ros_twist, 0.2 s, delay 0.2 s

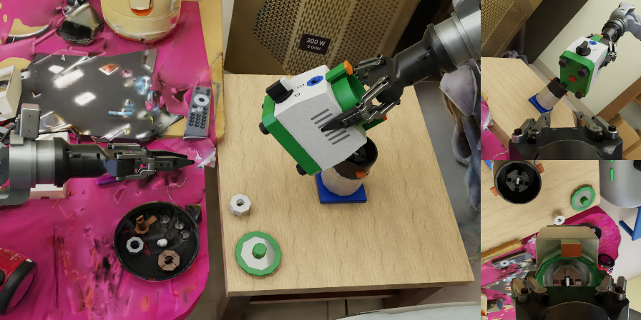R 456 -52 243, -8 70 -71, -91 24 34, 80. L 420 161 165, 13 -97 -20, -68 -23 70, 33. Camera 3 205 869, 50 -16 -85, -9 -99 14

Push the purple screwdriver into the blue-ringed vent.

right_twist: {linear: {x: 0.066, y: 0.020, z: -0.075}, angular: {x: -0.47, y: -0.36, z: 0.41}}
right_gripper: {position: 0.040}
left_twist: {linear: {x: 0.036, y: 0.106, z: -0.089}, angular: {x: 0.53, y: -0.46, z: -0.15}}
left_gripper: {position: 0.034}
